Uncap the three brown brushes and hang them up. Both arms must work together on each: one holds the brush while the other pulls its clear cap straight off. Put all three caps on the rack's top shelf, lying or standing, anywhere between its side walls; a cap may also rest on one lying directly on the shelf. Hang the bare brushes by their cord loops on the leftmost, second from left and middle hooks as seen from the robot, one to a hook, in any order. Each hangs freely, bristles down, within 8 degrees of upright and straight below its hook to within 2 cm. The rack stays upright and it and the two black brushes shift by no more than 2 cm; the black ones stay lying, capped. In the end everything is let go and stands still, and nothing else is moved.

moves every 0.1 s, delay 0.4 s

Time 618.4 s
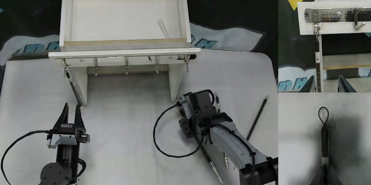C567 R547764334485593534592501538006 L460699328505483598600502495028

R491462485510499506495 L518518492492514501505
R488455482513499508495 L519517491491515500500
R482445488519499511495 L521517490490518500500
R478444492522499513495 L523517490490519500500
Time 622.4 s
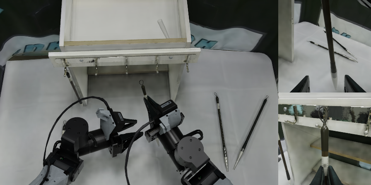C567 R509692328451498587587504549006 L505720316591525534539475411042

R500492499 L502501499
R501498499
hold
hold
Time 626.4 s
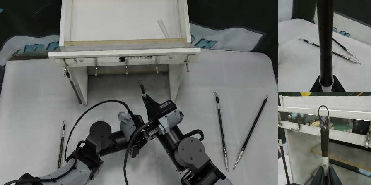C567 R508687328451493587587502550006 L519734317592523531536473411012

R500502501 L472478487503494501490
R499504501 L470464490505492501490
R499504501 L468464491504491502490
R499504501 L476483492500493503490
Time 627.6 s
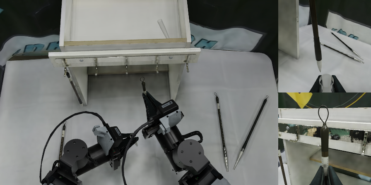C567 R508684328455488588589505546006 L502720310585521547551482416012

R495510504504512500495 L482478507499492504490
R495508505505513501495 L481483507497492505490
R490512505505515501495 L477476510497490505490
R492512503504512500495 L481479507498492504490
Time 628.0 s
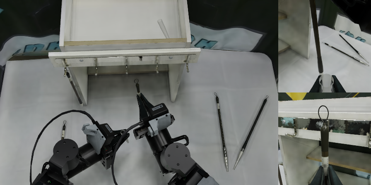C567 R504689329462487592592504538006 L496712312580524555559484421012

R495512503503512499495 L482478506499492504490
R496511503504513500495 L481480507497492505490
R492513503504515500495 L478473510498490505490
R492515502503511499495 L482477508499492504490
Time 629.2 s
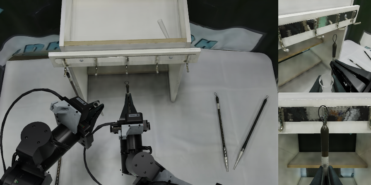C567 R497696333495476597600505506006 L481683321562526574578491438012

R495510500499500496495 L483486513497492504490
R495510500499499496495 L483488516496491504490
R496509500499499497495 L481479519497490504490
R497505499 L484485515497492503490
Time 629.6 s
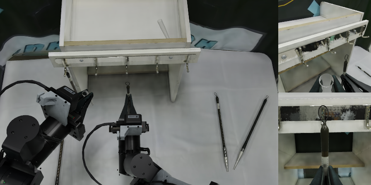C567 R498696333500475597600506502006 L475669324554523581584495445012

R498503499 L486486518497492503490
R499502499 L488487523497491503490
R499502500 L488482530498490503490
R499502500 L489491524497492503490
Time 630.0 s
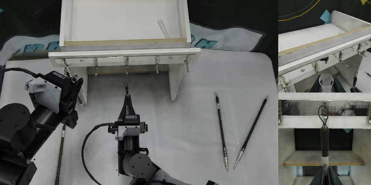C567 R497698333500476597600504501006 L471661328547524585588497452012

R499502500 L492495527497493502490
R499502500 L496497533497493502490
R500502500 L500494542498493501490
R500502500 L500501534498494501490
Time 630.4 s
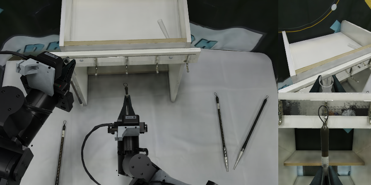C567 R497698333499476597600503502006 L468650335539522590592500460012

R501502503 L501506533497495501490
R502502505 L501506531497496500490
R503502506 L502501533499497500490
R503502507 L502506530498497500490
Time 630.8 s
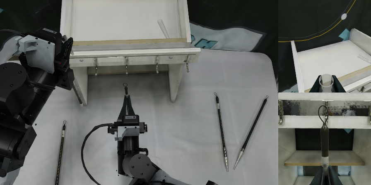C567 R496698333499476597600503502006 L467644345533520592594501466012

R503503507 L502511526496498500490
R504503508 L501512522496499500490
R504502508 L500512519496499500490
R504501508 L499514517496499500490
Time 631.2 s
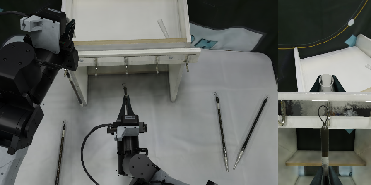C567 R496698333498476597600503503006 L468642353529519594595501470012

R504500507 L499513516496499500490
R503499507 L499514516496499500490
R503499507 L499513516496500500490
R503499507 L499514516496500500490
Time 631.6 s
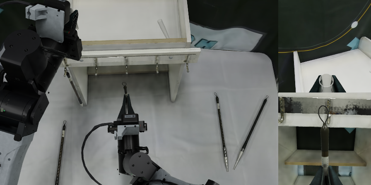C567 R496699334497476597600502503006 L469642359528519594596502471012

R503498507 L499514513496500500490
R503497506 L500515510496500500490
R503496505 L500514508496500500490
R503496505 L501513508497500500490
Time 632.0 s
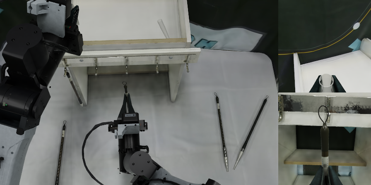C567 R496700335497476597600501504006 L469641362528519594596502472012

R503496505 L501513508497500500490
R503496504 L501513508497500500490
R501496502 L501513507497500500490
R500498501 L500511506
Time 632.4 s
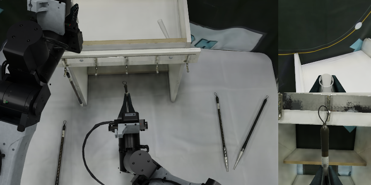C567 R496700335497477597600501504006 L469642363527520594596502472012

L500507504
L500504502
hold
hold
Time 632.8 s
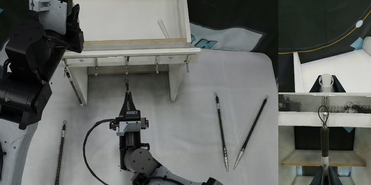C567 R497699336498476597600502503006 L469644364527521594596502472012

hold
L500498499
L500498499
L500498499
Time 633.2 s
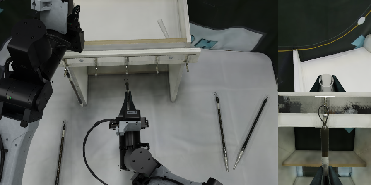C567 R497699336498476597600503503006 L469646365527522594596501472012

L500498499
L500498499
L500498499
L500498499
L500498499
L500498499
L500498499
L500498499
L500498499
R501500502 L500508499497500501490
R502501505500501500495 L500517499493500501490
R502501507 L500527500489500502490
R501502508500502500495 L500535500486501503490
R500501505 L500539502485501504490
R499501502 L500542503484500504490
L500538502486500504490
L499533501488500503490
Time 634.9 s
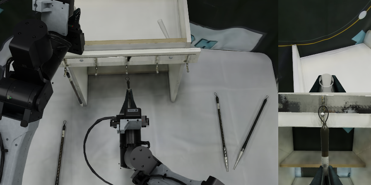C567 R498699338499476597600503502006 L469649365526528592596501472012

L499526500490500503490
L499522500492500502490
L500518502494500502490
L500513501496500501490
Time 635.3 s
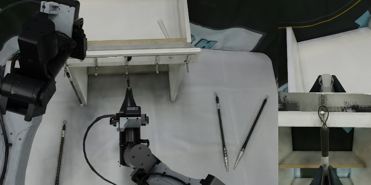C567 R498699339500476597600503501006 L469659365525540588596501472012

L500511502497500501490
L500510502497500501490
R500500503 L500510502497500501515
R499500506500501501495 L500510502497500501515
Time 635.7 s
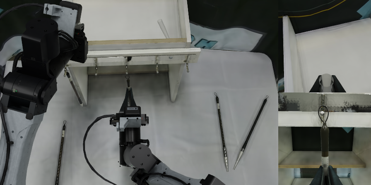C567 R498699339500476597600503501006 L469663364524546586596501472012

R499500508 L497501492498500501513
R500501509501502501495 L494492480
R501502508 L491491466497500501500
R500501507 L487487452496499500500
R501499505 L485487445496499500500
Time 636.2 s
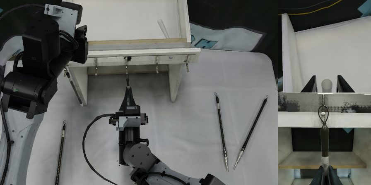C567 R497699339500476597600503501006 L469664364524547585596501472025

R501497503 L484493445495498500500
R501498502 L485499448494498500500
L485503451494497500500
L489502465496498500500
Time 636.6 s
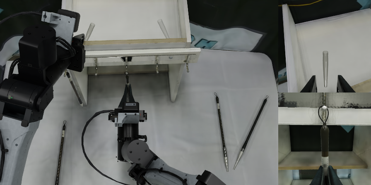C567 R497700342501476597600503499006 L466665357524551582596501472026

L488507467495497501500
L486513467494497501500
L484521462492496501500
L486511470495497501500
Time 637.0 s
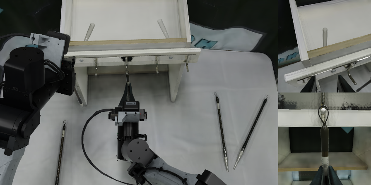C567 R497700343502475597600504499006 L462666342522558579596499473026

L487511473496496500500
L487518476495496501500
L485530474492496501500
L488517481495496501500
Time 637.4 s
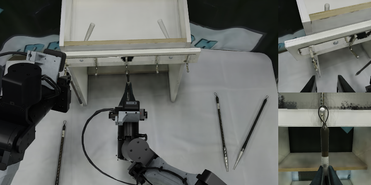C567 R497700343502475597600504499006 L459673333520565573597499475026

L488517484496496501505
L488521485495497500505
L486532483493496501500
L490519488496497500500
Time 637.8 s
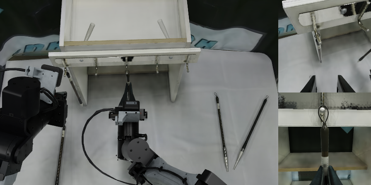C567 R497700343502475597600504499006 L455682326517572567597498477026

L493518489497498500500
L491519490497497500500
L489529487495497500500
L492519491497497500500
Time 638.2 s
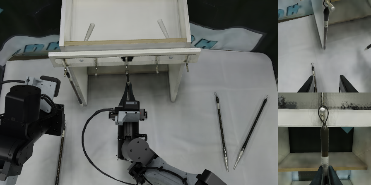C567 R497700343502475597600504499006 L451693322513579560598498481031

L493519491497498500500
L492520492497497500500
L490530489494497500500
L492520491497498500500
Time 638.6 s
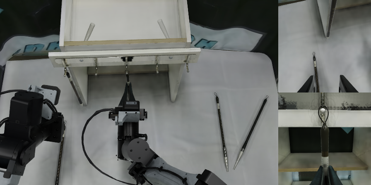C567 R497700343502475597600504499006 L448704318510584553599498484031

L493520492497498500505
L493523492496498500506
L491531490494497500500
L493521492496498500500
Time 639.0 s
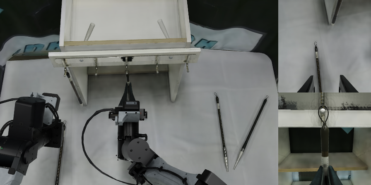C567 R497700343502475597600504499006 L445714315507589545599499487031

L494524496496498500500
L495529499495498500500
L494541498492497501500
L496531498494498500500
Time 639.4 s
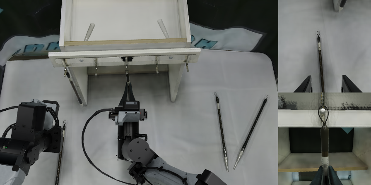C567 R497700343502475597600504499006 L442724312505592538599499490036

L498530502495498500500
L499528506497498500500
L499533507496498501500
L499531505495498501500
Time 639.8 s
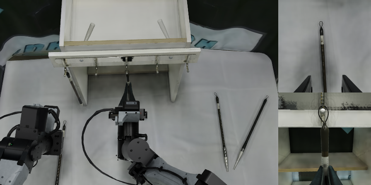C567 R497700343502475597600504499006 L440732311503594533600500492036

L500523506497498500500
L500517507
L501515505499499500500
L500513503
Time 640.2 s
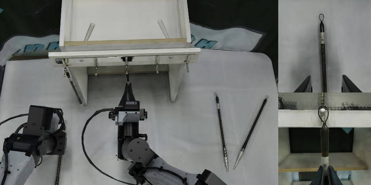C567 R497700343502475597600504499006 L440743312502596526600500493036

L500511502498499500500
L500510501
L500510500498499501500
L501510500
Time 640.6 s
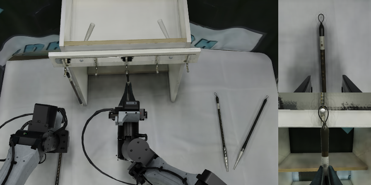C567 R497700343502475597600504499006 L440750314502597523600500494036

L501509500497499501500
L500507499
L499504498
hold
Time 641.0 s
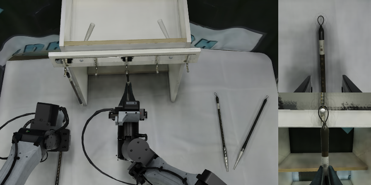C567 R497700343502475597600504499006 L441753316502597523600500495036

L500498499
L500498499
L500498499
L499498499
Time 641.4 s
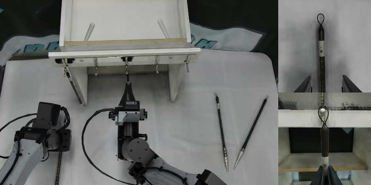C567 R497700343502475597600504499006 L441756316501598520600500495036

L500498499
L500498499
L500498499
L501498500
L501498500
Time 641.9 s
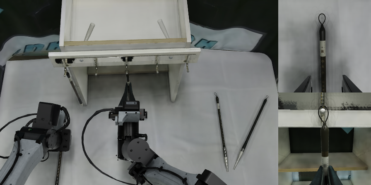C567 R497700343502475597600504499006 L440756316501598520600500496036

L501498501
hold
hold
R500503503500501500495 L499505503
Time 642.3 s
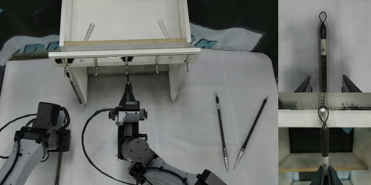C567 R497700343502475597600504499006 L440756315500598520600501496036

R500504506 L498512505
R500507508500502500495 L497518507501500500494
R501508509 L496524508500500500494
R501505506 L496527506499501500494
R501502502 L496527503
R500499500500501500509 L496524501
L496520499
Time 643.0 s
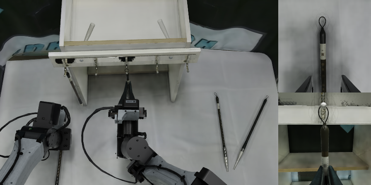C567 R497701345503475597600504498006 L440757317500598521600500496032

R500499500500500500522 L496516498500501500495
R500501499499500500522 L496513497499501500495
R500501499499500500512 L496511497
L496510497
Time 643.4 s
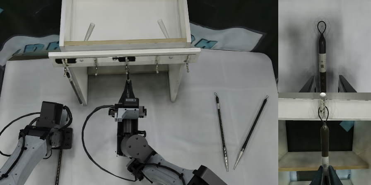C567 R497702346503475597600504497006 L440762319500598521600501496028

L496510496
L496510496
R502501491 L497509496
R503501481 L499507497
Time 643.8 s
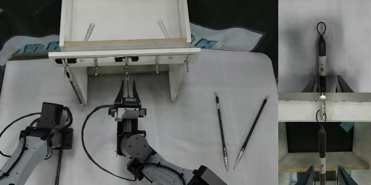C567 R497702346503475597600504497028 L440763319500598522600501496024

R504501470 L501503499500500499492
R504493461 L501503498499500499492
R501486462500494503500 L500503498499500500481
R501486467498490504500 L500503497499500500484
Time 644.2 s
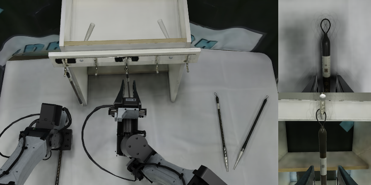C567 R498703346504476597600503497028 L439765319500598521600501495024

R500490476496486504500 L502490495501500499494
R493497481494482503500 L504477494504501499494
R488504485493481501500 L507463494508501498494
R486507486492481500500 L510449496512502498494
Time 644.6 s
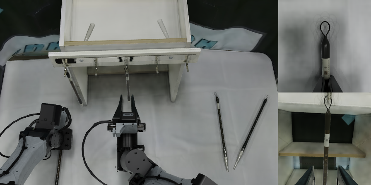C567 R496707336500480598600500500028 L439765319500598522600501495007

R487507487493482500500 L512443500515502498494
R488505487493483500506 L515445499516503497494
R489505487493483500506 L517449497516503497494
R490504487493484501500 L515455497515503497494
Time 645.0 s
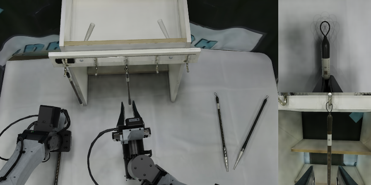C567 R496706331487485598599503513028 L439761318501597524600501495007

R491504486493483501500 L517453500518503497494
R491505486492482501500 L519451502521503496494
R494504489493485501500 L516460504518502496494
R493504487493484501500 L517456508521502496494
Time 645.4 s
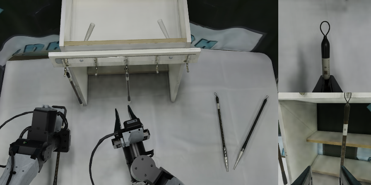C567 R492709327472492596596504528033 L443746318504592540600499491007

R492505485492483501500 L518452510524502495494
R494504487494486500500 L515459508520502496494
R493503486493485501500 L515452510523501496494
R492504485493483501500 L516447512525501495494
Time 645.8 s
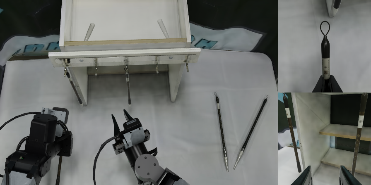C567 R489711325458499591591506542033 L447736317509585552599498486007

R495503487494486501500 L514456510521501496494
R495503486494485501505 L515449511524501495494
R493503484493483501505 L516445512526501495494
R495501486494486501500 L514452509523501495494
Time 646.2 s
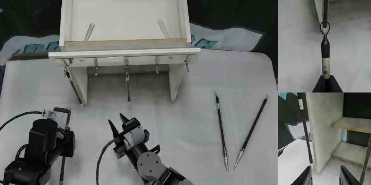C567 R487713322448505585585509551033 L451728318513577563598497483007

R494501485493485501500 L515446510525502495494
R493502483493483501500 L515442511527502494494
R495500485494486501500 L514448509523501495494
R494499485494485502500 L515443509526502495494
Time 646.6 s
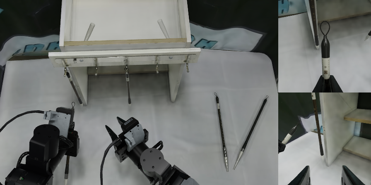C567 R485716319436512576577513563038 L456719320518563575598497478007

R491498484493483502500 L516439509528502495494
R493495487495486502500 L513445507525502495494
R490494490495486502500 L513443506524502495494
R488492491496487503500 L511444505523502495494
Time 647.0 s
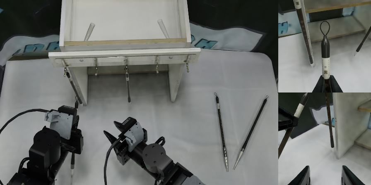C567 R483719316427518566568518571038 L461711322523550584597497475007

R487492493496487503500 L512446504523502495494
R489497495496489502500 L510450503521502495494
R489502497496491501505 L509455502519501496494
R490503498496492500505 L507461502516501496494
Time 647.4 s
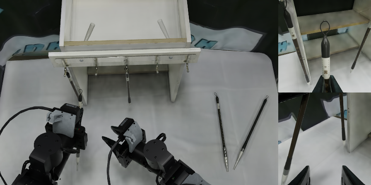C567 R481722314420522556560522577038 L465703325526537589596499473007

R491501499497493501500 L507466501514501496494
R492499500498494501500 L506469501513501496494
R492499500498495501500 L506469500513501497494
R492500500498495501500 L507470499512501497494
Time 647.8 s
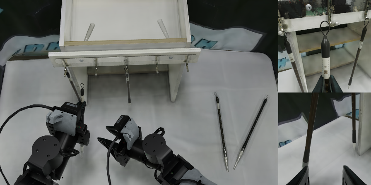C567 R478720313414522546551526582041 L468694327529522593595500470007

R492500500498495501500 L506471499512501497494
R495499501499496501500 L505474498510501497494
R497498501 L503476498509500497494
R498498500 L503478497508500497494
